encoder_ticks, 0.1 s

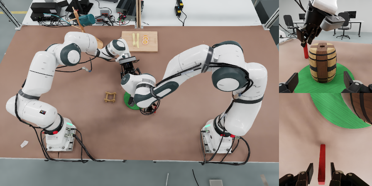R joints 52 23 22 -119 -10 110 5, 125 -109 83, -12 -49 -87, 97 -24 0, 39. L joints -18 63 -24 -76 -34 85 136, 310 37 87, -92 -30 -24, -31 95 0, 90. Camera -281 -27 1123, 44 2 -90, 2 -100 -1
2643,2314,2300,697,1933,3299,2109,39,1842,2766,1770,1179,1657,3012,3592,90

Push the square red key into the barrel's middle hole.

2642,2314,2300,697,1933,3299,2110,36,1842,2766,1770,1179,1657,3013,3592,90
